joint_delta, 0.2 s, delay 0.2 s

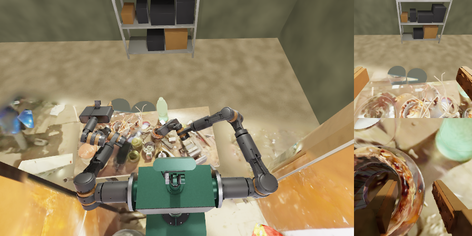R joints 0 104 137 79 50 -34 -92, 486 76 67, 43 37 -82, 64 -77 -1, 29. L joints -148 -96 123 -149 17 144 -18, 458 389 415, 92 -1 -39, -1 -100 0, 72. Camera -169 2 1277, 52 -2 -86, -3 -100 1

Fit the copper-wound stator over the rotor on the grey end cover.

R495501497497494502506471
